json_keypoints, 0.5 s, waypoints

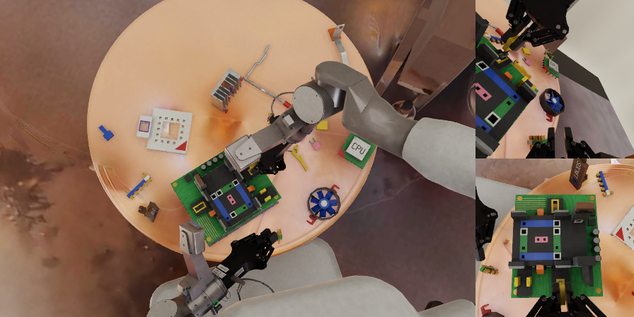R 356 -79 108, -13 48 -87, 97 25 -1, 7. L 218 -67 89, 39 -88 -25, -57 -45 68, 13. Camera 113 32 1304, 22 -7 -97, -30 -95 0
{"right": {"points": [372.3, -136.4, 212.7, 343.5, -82.6, 108.5, 369.4, -75.9, 108.3]}, "left": {"points": [170.2, 38.9, 119.5, 208.3, -74.4, 100.2, 226.9, -59.6, 77.8]}}

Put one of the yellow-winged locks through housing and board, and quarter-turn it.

{"right": {"points": [372.5, -135.5, 206.0, 346.8, -80.8, 101.8, 366.2, -75.8, 101.6]}, "left": {"points": [170.2, 38.8, 119.9, 208.5, -74.3, 100.0, 226.7, -59.7, 78.0]}}
